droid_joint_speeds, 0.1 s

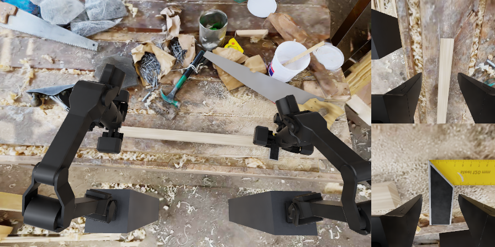R joints 12 86 46 -49 0 23, 222 -263 25, 1 0 -100, -20 -98 0, 48. L joints -13 85 73 -78 1 -99, 243 253 146, 0 -1 -100, 100 -6 0, 48. Camera 10 45 895, 32 1 -95, 1 -100 -1

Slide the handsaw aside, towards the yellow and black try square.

[0.07, 0.04, 0.51, -0.29, 0.00, -0.27, 0.44, 0.00, 0.00, 0.00, 0.00, 0.00, 0.00, 0.42]
